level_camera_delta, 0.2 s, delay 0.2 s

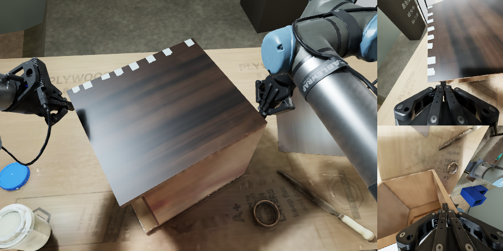R 185 579 365, -33 84 -43, 40 -29 -87, 0. L -312 580 403, 40 83 38, 40 22 -89, 1. Camera 902, 0 86 51, 100 0 0

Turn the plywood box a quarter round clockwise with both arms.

R498499491500503500499 L502498511502504500499
